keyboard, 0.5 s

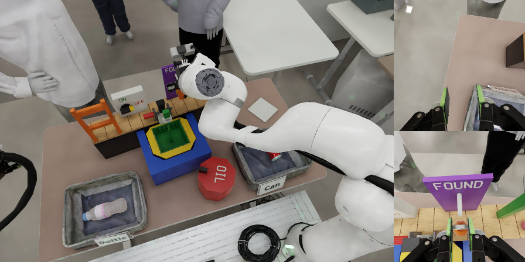R -61 674 603, -27 72 64, 92 1 39, 26. L -553 652 252, -29 85 45, 84 0 55, 42. Camera 988, 0 86 50, 100 0 0

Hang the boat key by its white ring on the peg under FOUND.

R> a8 w19 k1 j2 x26
